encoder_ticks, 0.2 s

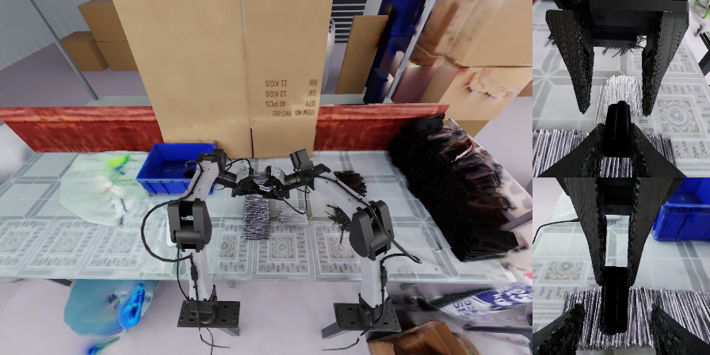R joints 27 119 104 -37 -50 -44, 397 78 196, 1 86 -50, 100 -1 0, 55. L joints -2 118 108 -77 60 86, 395 116 205, -1 -87 -50, -100 1 2, 22. Camera -113 57 877, 65 2 -76, 2 -100 -2
2358,3401,3234,1628,1479,1543,55,2025,3389,3274,1169,2729,3023,22

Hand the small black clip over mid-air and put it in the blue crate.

2349,3395,3232,1600,1476,1528,56,2078,3421,3367,1051,2709,3079,0
